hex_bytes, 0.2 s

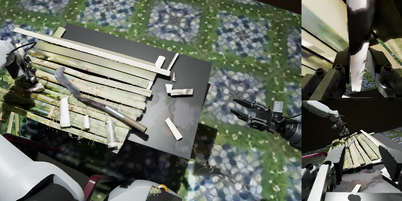R 288 683 270, -90 -1 44, 42 27 87, 50. L -594 897 553, -20 92 35, -85 1 -52, 25. Camera 914, 0 92 39, 100 0 0

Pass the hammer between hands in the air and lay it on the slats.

8008008008008008007DD8027F87F7800800800FFF
